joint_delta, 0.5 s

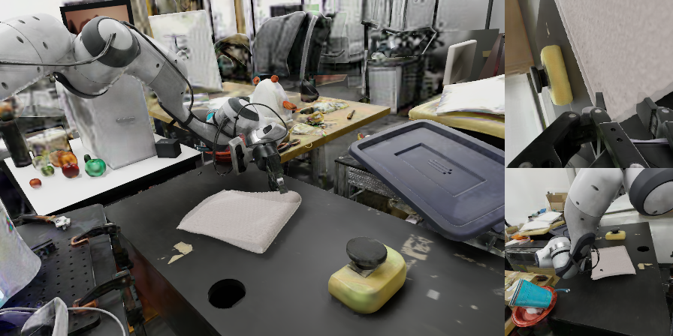R joints 38 75 -32 -68 -23 98 47, 625 -25 40, -21 -89 -41, 19 37 -91, 37. Camera 224 -651 477, 41 81 -43, 87 -49 -9

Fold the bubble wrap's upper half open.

R511484499454493537509501
